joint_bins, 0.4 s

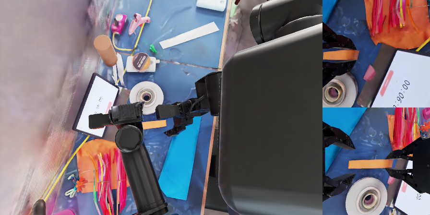R joints 39 -7 18 -131 13 59 7, 202 -115 49, 42 17 -89, 36 -93 -1, 70. L joints -30 4 -63 -76 109 12 85, 329 -76 57, 2 1 -100, 33 -94 0, 30. Camera 187 43 925, 5 -25 -97, -98 -20 0

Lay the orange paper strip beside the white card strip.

120 117 131 132 99 129 104 173 120 132 114 127 141 117 125 68
